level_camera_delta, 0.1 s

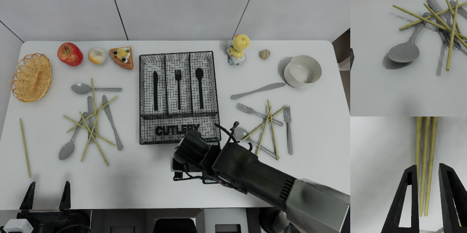R 97 629 50, 0 98 17, -4 -17 98, 14. L -335 603 -25, -1 11 99, 100 -8 2, 92. Camera 699, 1 96 27, 100 -1 0

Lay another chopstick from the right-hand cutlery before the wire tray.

R497474505495501500500
